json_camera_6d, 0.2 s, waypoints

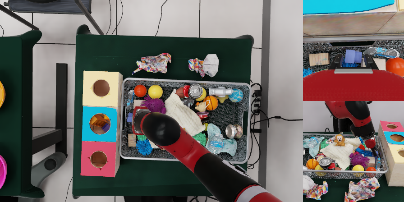R -76 68 955, -43 -4 90, 7 -100 -1, 45. Camera 1031, 1 1 -100
{"arm": {"position": [-0.076, 0.068, 0.955], "rotation": [-0.900, -0.064, -0.431, 0.075, -0.997, -0.008], "gripper": 0.045}}

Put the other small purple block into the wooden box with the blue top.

{"arm": {"position": [-0.078, 0.068, 0.959], "rotation": [-0.902, -0.060, -0.428, 0.071, -0.997, -0.011], "gripper": 0.046}}
